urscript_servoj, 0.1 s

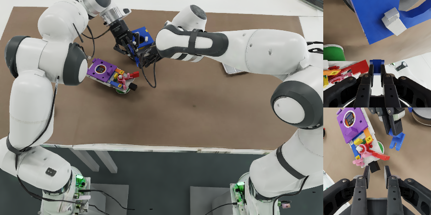R joints 8 12 34 -117 35 144 -18, 449 86 158, -4 56 -83, 55 -68 -49, 29. L joints -26 36 15 -83 -46 79 -11, 524 130 116, -60 -52 -61, 34 -85 39, 16. Camera -181 9 1031, 44 0 -90, 3 -100 2
servoj([0.1328, 0.2107, 0.5975, -2.0389, 0.6035, 2.5130, -0.3189]) # right
rq_move(170) # right
servoj([-0.4483, 0.6328, 0.2588, -1.4500, -0.7972, 1.3822, -0.1898]) # left
rq_move(209) # left

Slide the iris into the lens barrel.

servoj([0.2233, 0.2192, 0.5665, -1.9670, 0.3366, 2.4462, -0.1855]) # right
rq_move(169) # right
rq_move(253) # left
